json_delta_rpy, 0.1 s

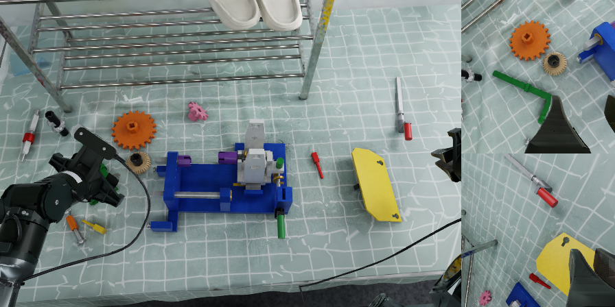R 313 -458 149, 54 14 -83, -75 -37 -55, 17. L 296 236 201, 55 -13 -83, -55 -80 -23, 45. Camera -8 -1 899, 43 -1 -90, -5 -100 -1

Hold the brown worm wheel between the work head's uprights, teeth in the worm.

{"right": {"position": {"x": 2.1, "y": -14.1, "z": -5.3}, "rotation": {"roll": 2.2, "pitch": -0.4, "yaw": -2.8}, "grip": 0.21}, "left": {"position": {"x": -8.1, "y": 10.1, "z": 1.1}, "rotation": {"roll": -0.6, "pitch": 0.1, "yaw": 3.7}, "grip": 0.48}}
